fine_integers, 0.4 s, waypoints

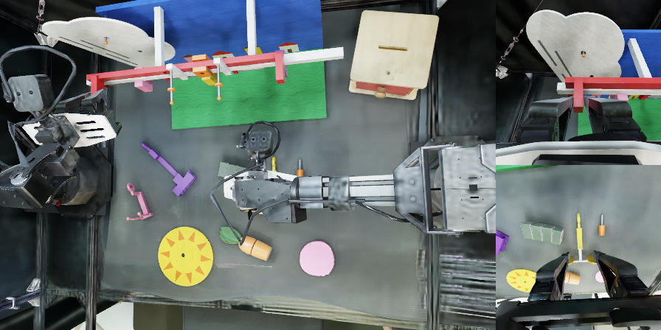R -10 -73 89, 6 0 -100, 0 -100 0, 47. L 154 201 321, 77 4 -63, 5 -100 0, 12. Camera 1 -209 875, 5 23 -97, 1 -97 -23
-1047,-7251,8935,31365,-63,937,4719,15422,20149,32080,-28202,-736,-13380,1200

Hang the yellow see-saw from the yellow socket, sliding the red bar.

-643,-7460,6062,31327,29,1061,4730,15425,20150,32078,-28197,-720,-13390,0
